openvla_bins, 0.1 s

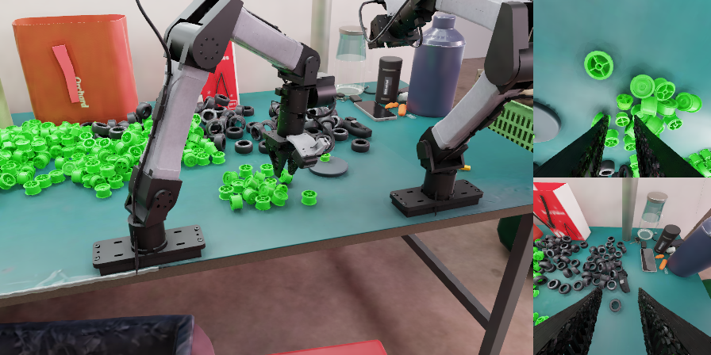R 282 -333 1150, -24 14 96, 96 -13 26, 49. L 41 -15 1044, -11 89 44, -84 16 -52, 36. Camera 547, 0 -88 -48

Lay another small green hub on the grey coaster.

128 128 128 128 128 128 135 128 128 128 129 128 128 97
